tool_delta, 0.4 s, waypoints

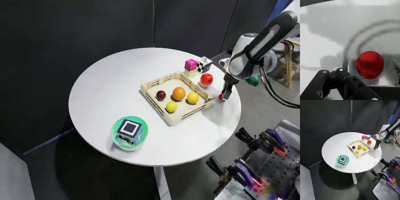R 415 599 638, 0 100 0, -37 0 -93, 70. Camera 622, 1 70 71, 100 -1 0

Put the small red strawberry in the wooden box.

R500501500500500501439
